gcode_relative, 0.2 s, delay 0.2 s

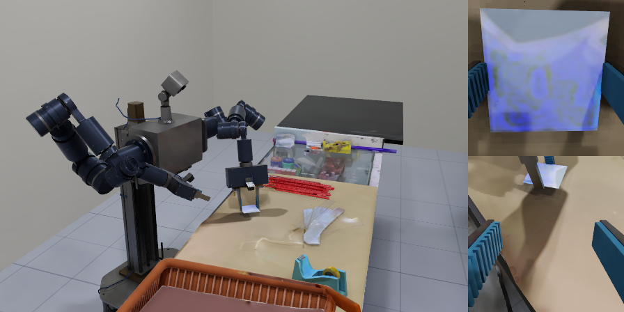R 435 -231 136, 35 76 -55, 91 -42 1, 54. L 519 -41 33, 21 -18 -96, -66 -75 -1, 63. Base. Head 24 43. Camera 1296 -1352 799, -51 79 -34, 84 54 0

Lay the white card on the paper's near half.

T1 G91 G1 X0.0 Y0.0 Z0.0 A0.0 B0.0 C0.0 S54.5
T2 G91 G1 X-0.1 Y0.0 Z-6.4 A0.0 B0.0 C0.0 S45.1
